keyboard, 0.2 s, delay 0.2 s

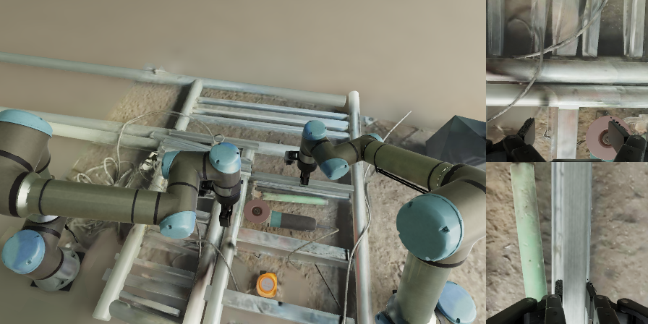R 246 1034 632, 4 100 0, 18 0 98, 26. L -44 890 425, 0 100 0, 17 0 99, 81. Camera 1110, 0 82 58, 100 0 0

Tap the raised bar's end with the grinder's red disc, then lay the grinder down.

R> z22 L> x1
